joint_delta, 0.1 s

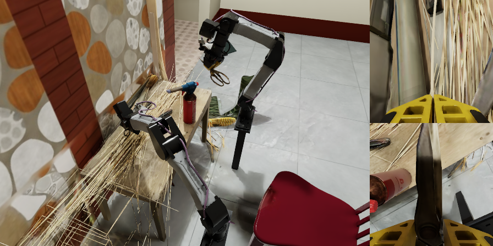R joints -2 70 85 -90 0 30, 211 -340 675, 26 -2 -97, -51 -85 -12, 23. L joints -31 149 123 -22 24 57, 514 -63 454, 31 -67 -67, -91 -2 -40, 1. Camera -30 757 1324, 24 -70 -67, -95 -32 0

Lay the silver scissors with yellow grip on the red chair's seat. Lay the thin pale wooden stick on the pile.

R662487502507496460477 L503505501497499499525
